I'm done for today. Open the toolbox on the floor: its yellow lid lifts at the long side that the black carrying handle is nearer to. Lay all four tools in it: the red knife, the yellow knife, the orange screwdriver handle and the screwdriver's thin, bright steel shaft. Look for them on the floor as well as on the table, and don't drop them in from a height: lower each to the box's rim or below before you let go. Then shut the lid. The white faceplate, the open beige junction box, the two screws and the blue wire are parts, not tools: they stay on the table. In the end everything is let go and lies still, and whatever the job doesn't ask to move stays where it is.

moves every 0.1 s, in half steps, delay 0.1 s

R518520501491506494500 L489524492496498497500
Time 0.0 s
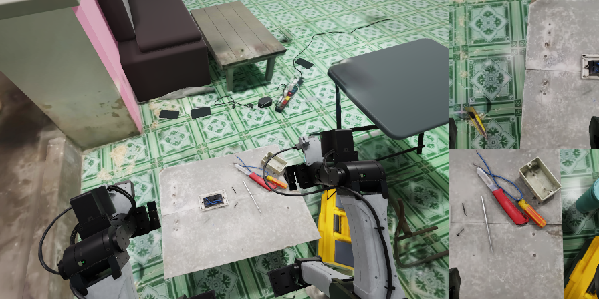C560 R555655321487589543596501527098 L436652287486588546596501528098

R536540503482514488500 L479546482495494495500
R558564507473522481500 L467572471493490493500
R578580507466528473500 L464580465494492491500
R595592506462536466500 L462594456494490489500
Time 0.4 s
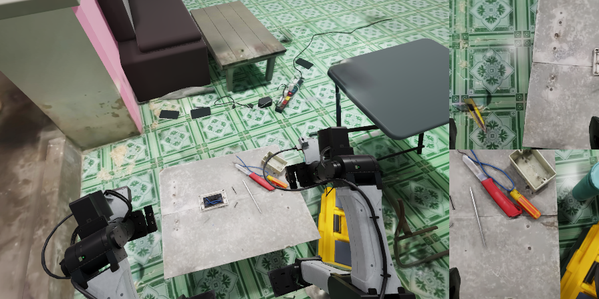C560 R559662322493594534598499522098 L431662284486591540594500533098

R605600506461540460500 L456606453492490488500
R615606506460544452500 L455616451490490488500
R622604509463544448500 L453620450490490488500
R626602510466546443500 L453622450488490488495
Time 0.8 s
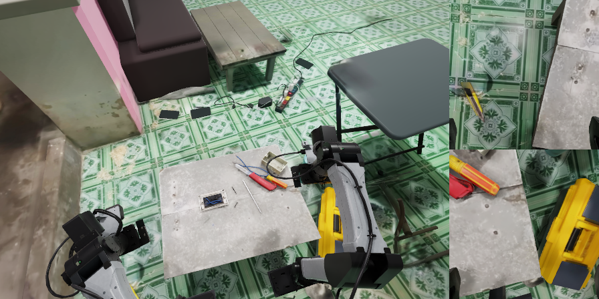C560 R574680323516598511598484506098 L422681276488594532590497543098

R627600506467546439500 L451628450487490485495
R626598504470544435500 L451632450485490485492
R628594504472542432500 L451634450485488485494
R626590504475540428500 L451632448484486487492
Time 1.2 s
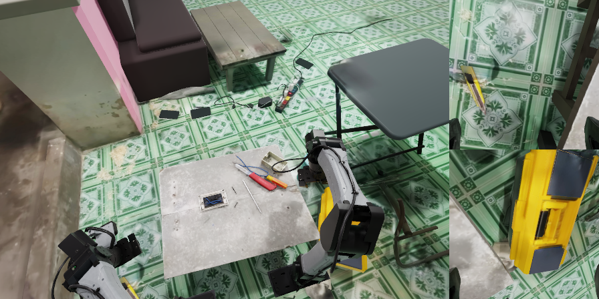C560 R591699325541590485590457492098 L412703267491597524586495552090

R623588505477538426500 L450632444484486487494
R615578508482532425500 L449632439482484488492
R609566517488528424500 L449634437480484488494
R589552523499520433500 L449632437480484490492
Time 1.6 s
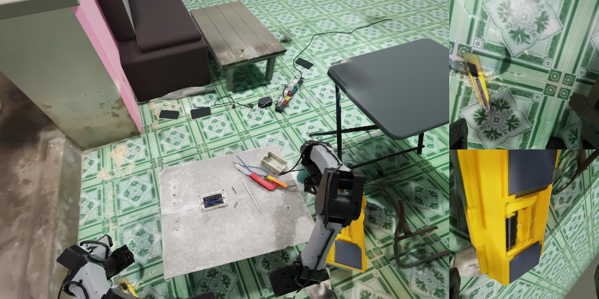C560 R607718324562568460570430489098 L401725260495599516579494560080

R573546522503514442500 L449632435478484490494
R552536516506506458500 L447630435478484490492
R538530515508502469500 L437624437479482494494
R526512515508500479500 L427610445482482499495
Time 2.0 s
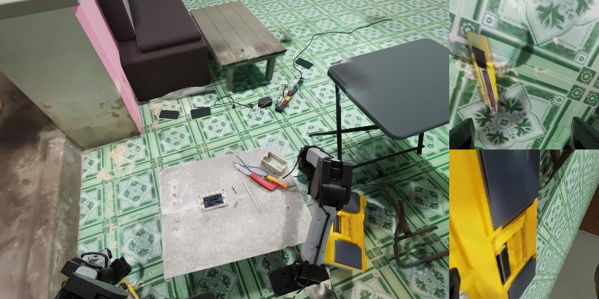C560 R616729325572551453551415488098 L394749250503600505572495569070

R520500514507500485500 L431602448482484501500
R518494514506500489500 L443592457484486501500
R516494513506500491500 L454586463485488501500
R516494513506500491500 L468570474489492502500
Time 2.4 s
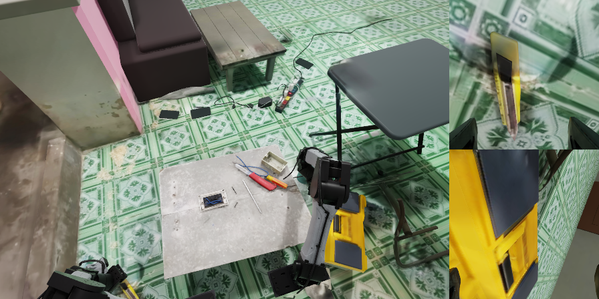C560 R617730325574548453548413487098 L386767243505600497567499574067

R514494513506500491500 L475562481493492503500
R514494513506500491500 L484536487495494503500
R514494511504498491500 L486518489498494502500
R514494511503498493500 L485504491499494504500
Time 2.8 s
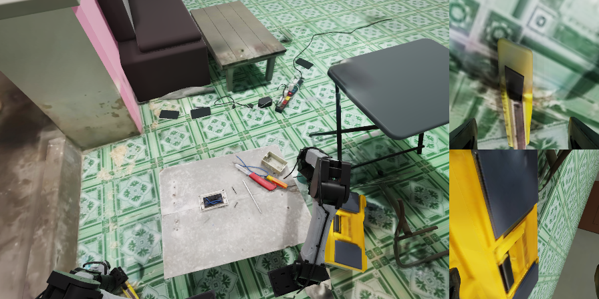C560 R617730326574548453548413486098 L384776241505600494566501575067

R514496511503498493500 L485504493499494504500
R514496511503498493500 L489504494
R512496510503498493500 L491504494
R513494509503498493500 L491504494
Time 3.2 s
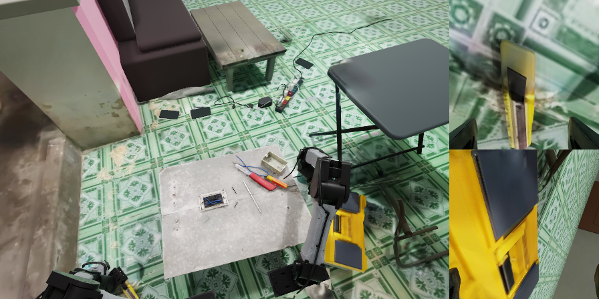C560 R617730326574548453547413485098 L383776241505600494566501575067

R513494509502498492500 L491504494
R513494509502498492500 L491504494
R513494509502498492500 L491504492
R513494509501500494500 L491504494
R513496509501500494500 L493502495
R513496509501498494500 L494502497
R513496509501498494500 L494502497
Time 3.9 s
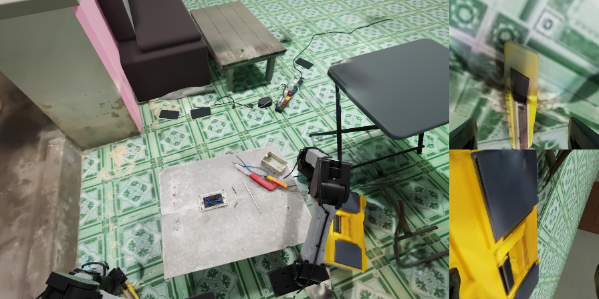C560 R617730326574548453547413485098 L383776241504600494565502576067

R513496507501500494500 L494502497
R513496507501500494500 L494502497
R513496509501498494500 L494502497
R513496509501498494500 L494502497
R511496508501498494500 L496502497
R511496508501498494500
R511496506501498494500
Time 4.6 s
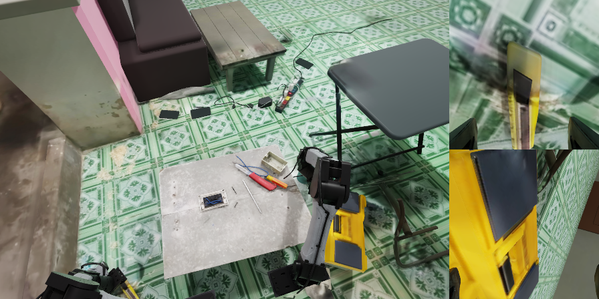C560 R617730326574548453547413485098 L382777240504600494564502577067

R511496508501498494500
R511496508501498494500
R511514506501498494500 L498524502500502500500
R509534506501498494500 L498548502
R507550503501498494500 L504560501500504498500
R504558499497498493500 L511558498499506496500
R505556497497498495500 L504548499
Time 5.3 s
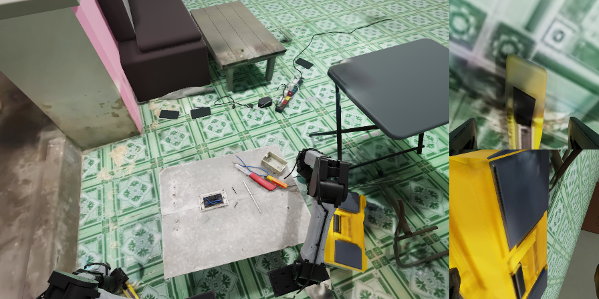C560 R617736327574549454547413484098 L382784240503600494564503577067

R505556497497500493500 L500540500
R507552497499498494500 L500532500
R508550502501498494500 L502526500
R510542502501498494500 L502524500
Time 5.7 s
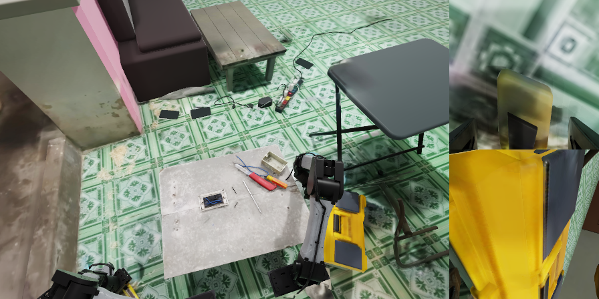C560 R617745326574548453547413485098 L382791240504600493564503576067

R508538500499498494500 L502524500
R507540497497498495500 L502516500500504500460
R508530502497498493500 L504516499500504498460
R509514508501496494500 L511516496498504498460
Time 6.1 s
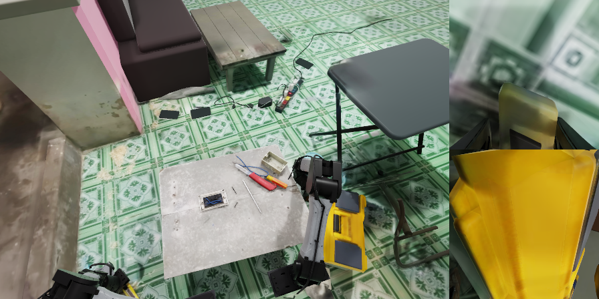C560 R617752325574548453547413484098 L380793241503600494565503576047

R510506510502496492500 L517516495499504496466
R510498510502496492500 L517516495499504496466
R509496508499496494500 L517516495499504496466
R509498508499496494500 L517516495499504496490
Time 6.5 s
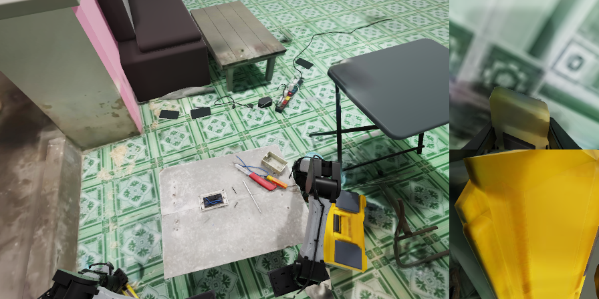C560 R617754325574548453547413484098 L380793241502600494565503576035

R509498508501496494500 L517516495499504496490
R509498508499498494500 L517496495499504496490
R507496507499496494500 L517476495499504496490
R507496507499496494500 L517450497499504496490
R509498508501498494500 L515424497499504496490
R509498506501498494500 L498398502
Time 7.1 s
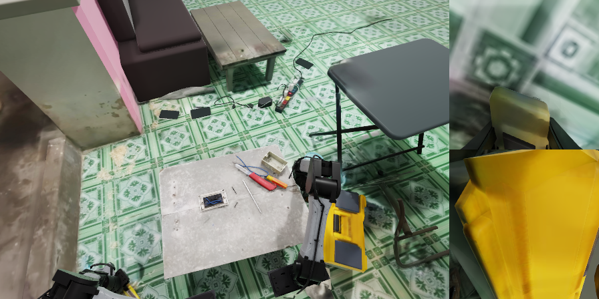C560 R617754325574548453547413484098 L383792240505600493565502576035

R509496508501496494500 L480392506501504506490
R507496507501496494500 L482402507501504506490
R507496507499496494500 L493436505
R507496505499496494500 L502446502
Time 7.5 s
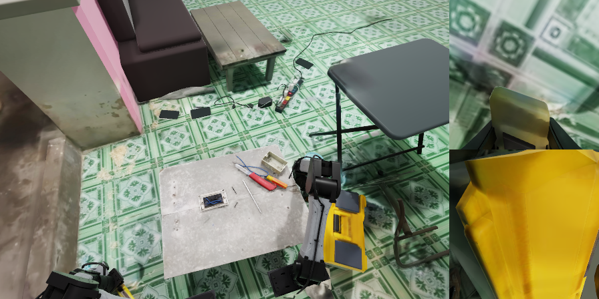C560 R617754325574548453547413484098 L381779241504600494565502576035

R507496505499498494500 L508448502
R509496506499498494500 L504444503
R509496506499498494500 L495444505501504504490
R509496508499496494500 L497450506
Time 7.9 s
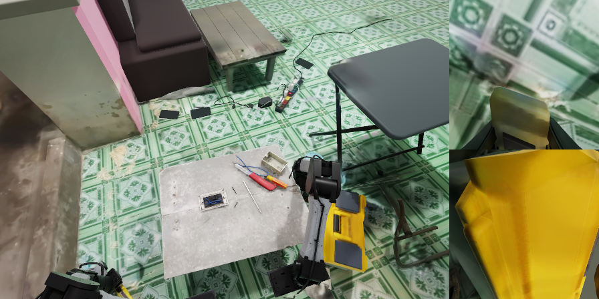C560 R617754325574548453547413484098 L382775240505600493565502576035

R507496507501496494500 L501454504
R507496507499496494500 L504456503
R507496507499496494500 L504456503
R509496506499498494500 L503456505
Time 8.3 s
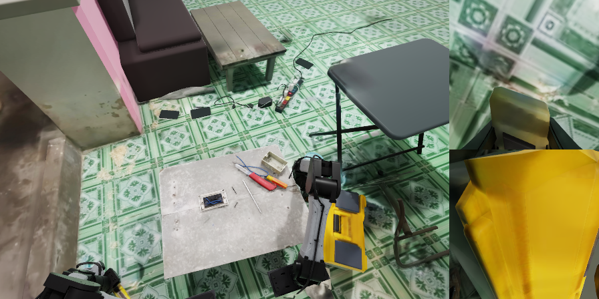C560 R617754325574548453547413484098 L381771240505600493565502576035

R509496506499498494500 L501462504
R509496508499498494500 L503468505
R507498507501496494500 L504474503
R508498510501496494500 L504474503
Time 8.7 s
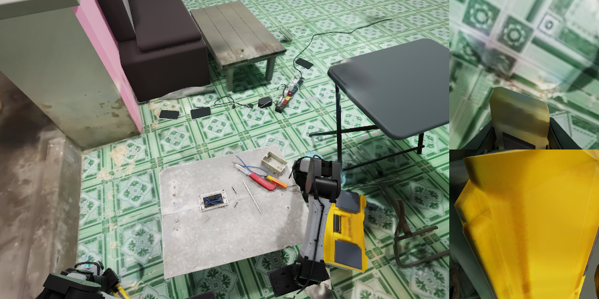C560 R617754324574548453547413484098 L381769241504600493565502576035

R509498508501496494500 L504474503
R507496505499498494500 L504474503
R507496505499496494500 L506474503
R507496505499496494500 L501478504
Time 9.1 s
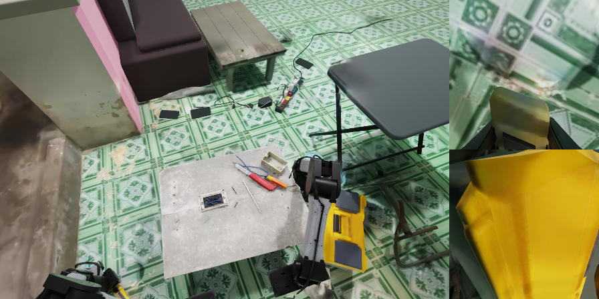C560 R617754325574548453547413484098 L381768240505600493565502576035

R507496505499496494500 L499488504
R509496506499498494500 L506494503
R509496506499498494500 L506494503
R509496506499498494500 L506494503
R507496507501496494500 L506494503
R507498507501496494500 L506494503
R507496507501496494500 L506494503
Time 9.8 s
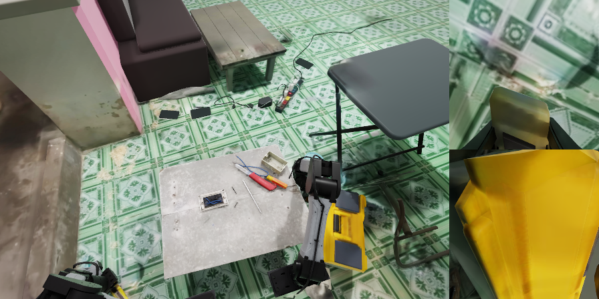C560 R617754325574548453547413484098 L381766241504600494565503576035

R507496505499498494500 L502494502
R507496505499498494500 L500496502
R507496505499498494500
R509496508501498494500
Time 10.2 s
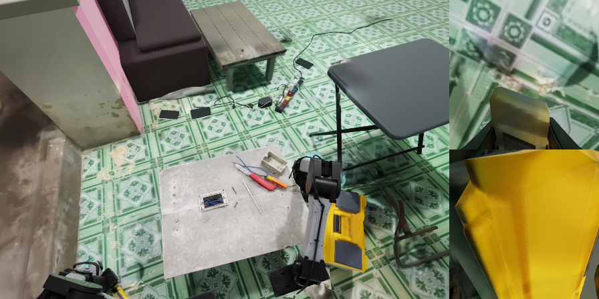C560 R617754325574548453547413484098 L381766240504600494565502576035

R509498508501498494500
R518496503501496494500 L505472505
R528496501501496494500 L509444508
R533492496497496495500 L521414520502504498490
R538488491495498495500 L528402532505506497490
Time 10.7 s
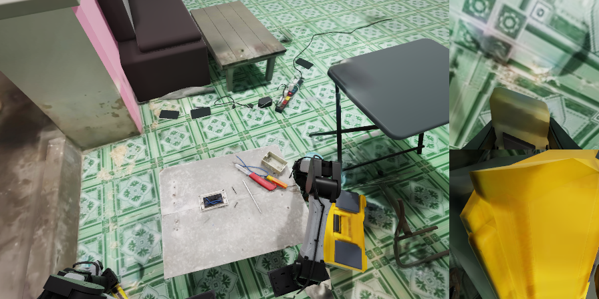C560 R619755325574549454546413482098 L384760241506600493566501575035

R534486494497496495500 L554398547508508491490
R529484497497496493500 L571398556509508487490
R521482498497496495500 L585398567513508484490
R518482501 L590398574516506483490
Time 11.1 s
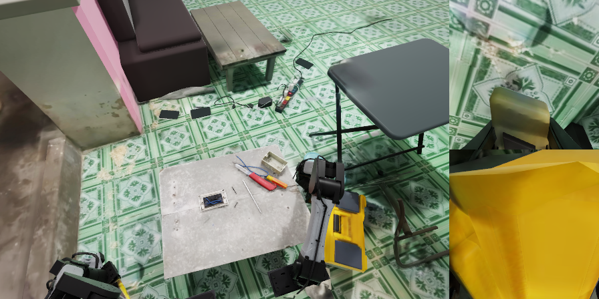C560 R622755323574548453546413484098 L394741246512599492572497569035

R518476503 L595400577518506483490
R518468503 L599402578518504481490
R524460503 L605406579518504481490
R527454505503498494500 L607408582518502481490
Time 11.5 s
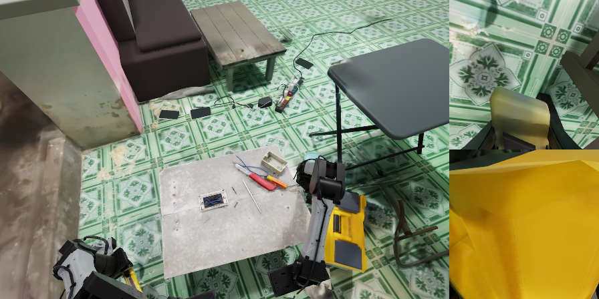C560 R623755323574547453547413486098 L411722257521598495577486562035

R529446510505496493500 L608414586520502481490
R531440510505496493500 L611416591522500480490
R533432510506494491500 L616424594524500480490
R537428511506494489500 L625428593523500478490
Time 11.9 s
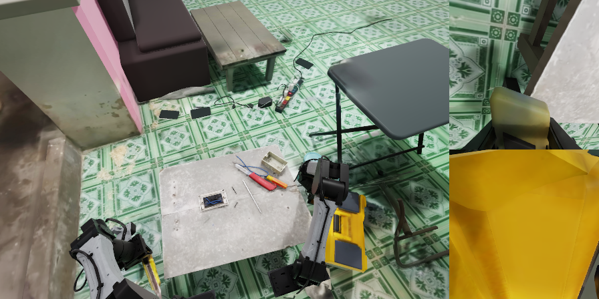C560 R623753322573550453549414485098 L431708267530595498581475554035

R537422509507492487500 L635436591521498476490
R539418510507492485500 L642442590521496474490
R541412510505490483500 L648450589519496473490
R541410508506490481500 L650454588518494471490
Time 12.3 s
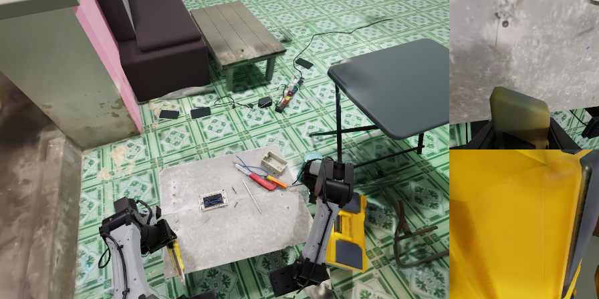C560 R624750322572554456552417483098 L454700279538592504583464543035

R541420508504492480500 L652460588516494470490
R539430508502496478500 L655462585514494468490
R537440507502498478500 L659462582512494468490
R537442507502498478500 L660464578510494469490
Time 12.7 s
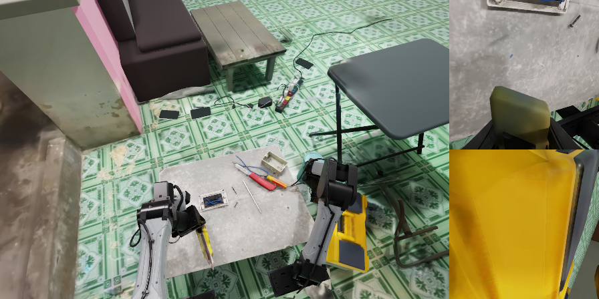C560 R624746322572555459554417484098 L478696291547587511582452532035

R537442507502498478500 L661468574506496469490
R537442507502498478500 L659476573502496470490
R537442507502498478500 L650486567497496471490
R537442507502498478500 L642488564497498475490
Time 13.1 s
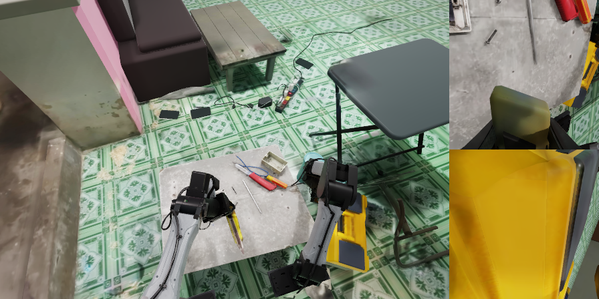C560 R624746322572555459554417484098 L504692303557580519577440521035

R535444507502498478500 L626490557496498479490
R531454506502498478500 L614492552497498481490
R522468504499498482500 L593494544497498483490
R515478505499496485500 L578496541497498485490
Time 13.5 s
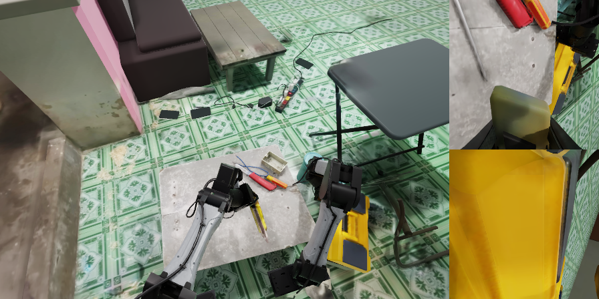C560 R627742323574554459551416482098 L522690310564574520572433517035

R513480505499498485500 L549500532496498489490
R514482503498498487500 L530502524495498493490
R513482505499498485500 L519502518495498495490
R513480505499498485500 L517500518497500493490
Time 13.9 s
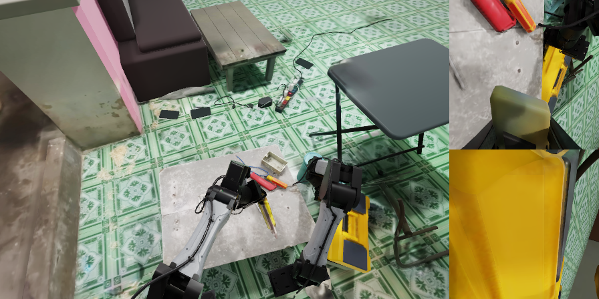C560 R627741323574553459551416482098 L530690313567572520570430518035

R513482505499498485500 L517502516
R513482505499498485500 L515502515
R513482505499498485500 L515502515
R513482505499498485500 L515502515
R513482505499498485500 L515502515
R511484504498498487500 L515502515
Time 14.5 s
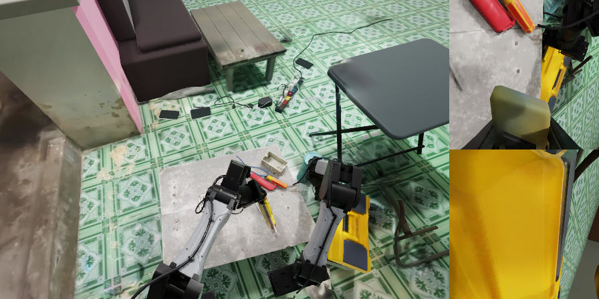C560 R628741323575552459549415482098 L530690313567572520569430518035

R507488503500498492500 L514502511
R506494503 L511498506
R502498502 L507496503
R502498502 L506496503
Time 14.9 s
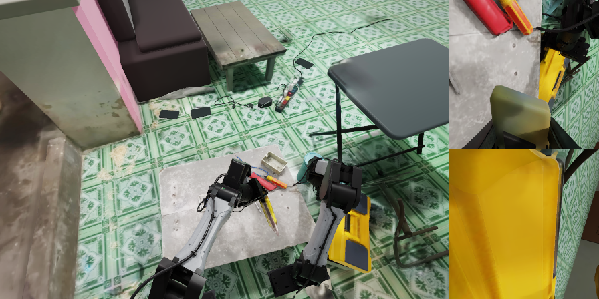C560 R629739323578549460546413484098 L531691315568571520568430519035

L506498503
L504498503
L504498501
hold
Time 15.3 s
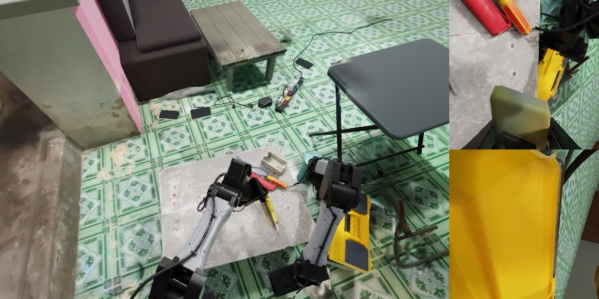C560 R629739323578549460546413484098 L532690315568571519568429519035

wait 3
R506488499503500505500
R511480498506498511500
R517470495509498518500
R520468494509496526500
R522472492510494534500
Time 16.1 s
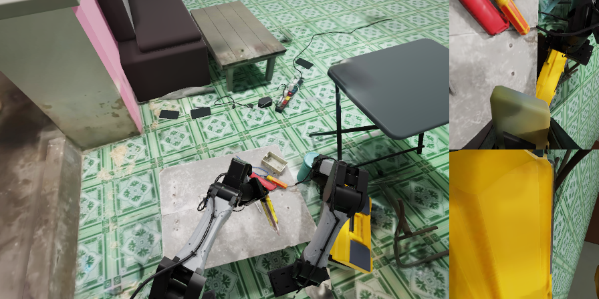C560 R632734322576552462548415480098 L532690315569570519568429519035

R520478490511492541500
R522482490512490545500
R522488492513488549500
R520496494512486553500
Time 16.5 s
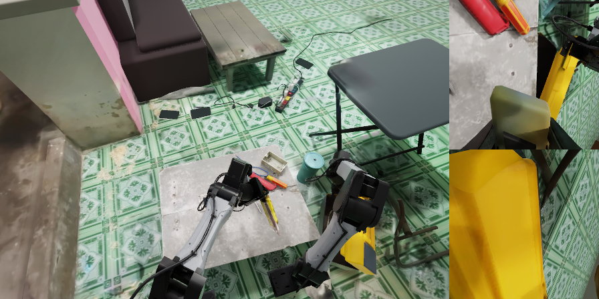C560 R640725320570563466557422473098 L532690315569570519568429519035

R521500498511482557500
R526498503514480556500
R530496504514480554500
R532498504516482552500
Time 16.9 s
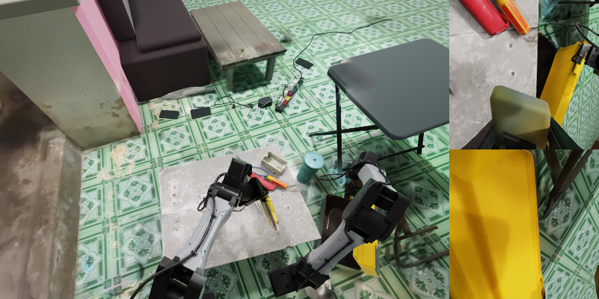C560 R648720316556577471571437469098 L532690315569570519568429519035

R533502508519484550500
R534510513523486549500
R535522519523486551500
R530540524523484551500
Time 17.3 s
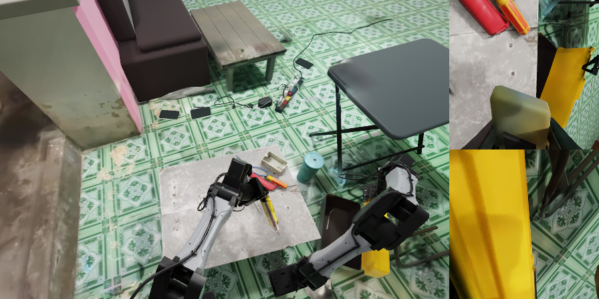C560 R658713310542587474580451466098 L532690315569570519568429519035

R523554529524484554500
R509566536526482556500
R507568540529484552500
R502566545529484548500
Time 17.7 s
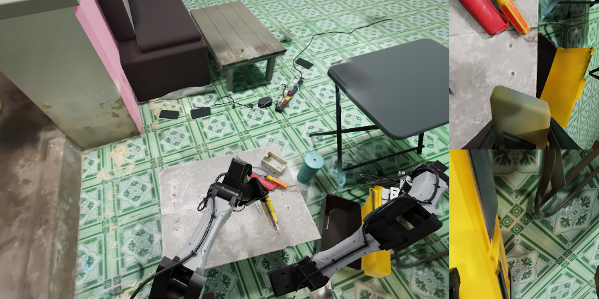C560 R669711305529593477586465463098 L532690315569570519568429519035

R497564546528486544500
R484564550523486537500
R476564552523488531500
R463550556522488523500
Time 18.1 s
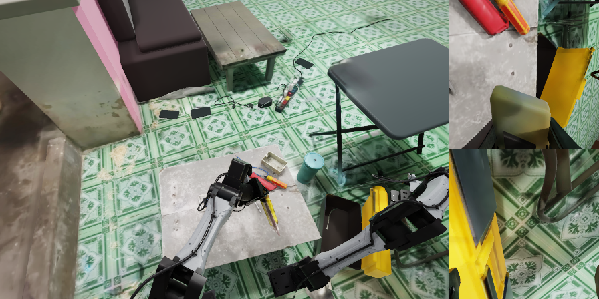C560 R673712304520596482589475463098 L532690315569570519568429519035

R455538556523488519500
R446518559524488515500
R437500561524490511500
R437480563527490509500
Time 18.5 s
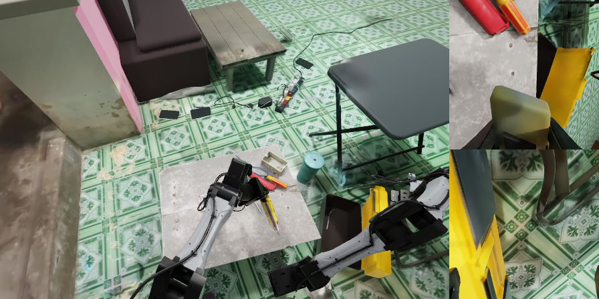C560 R673712304522596484589474463098 L532690315569570519568429519035

R438464570527488505500
R446482567525488509500
R451510562522490514500
R457534557519490520500
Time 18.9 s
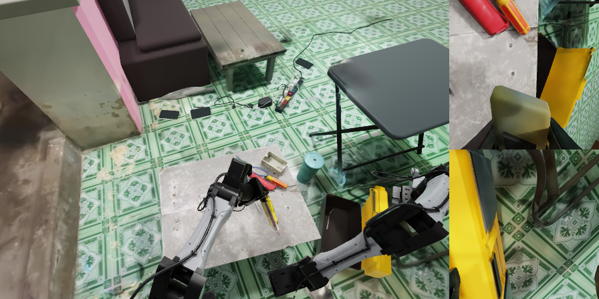C560 R670702305529595489587469463098 L532690315569570519568429519035

R457542555516490521500
R459540555516490521500
R459540555516490521500
R459540555516488521500
R459538555516488521500
R459540555516488521500
R459538555516488521500
R459540555516488521500
R459538555516488521500
R459538555516488521500
R500500500500500500500
hold
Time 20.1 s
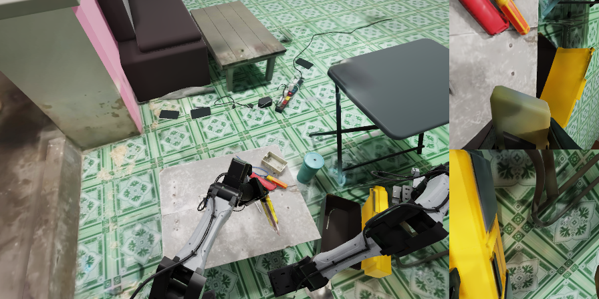C560 R670702305530595488587468462098 L532690315569570519568429519035

R494502511
R485510528511494508500
R481518537514492513500
R478522541516492513500
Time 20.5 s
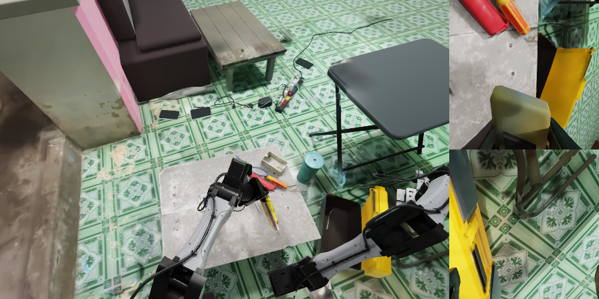C560 R672699301534592482584461462098 L532690315569570519568429519035

R478522543518492514500
R477522545517492516500
R477522545517492516500
R469498545519490518500
R459474543519490520500
